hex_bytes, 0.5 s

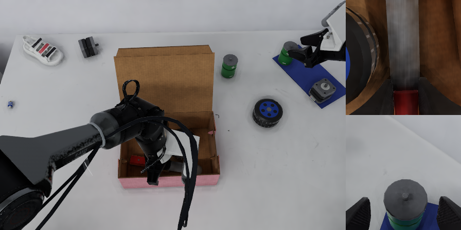R 322 632 559, -58 57 58, 71 0 70, 53. L -36 683 259, 14 99 -2, -15 0 -99, 20. Camera 706, -2 87 49, 100 2 0

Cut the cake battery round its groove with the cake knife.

8008008008008008006668047F17F68268027E8A04
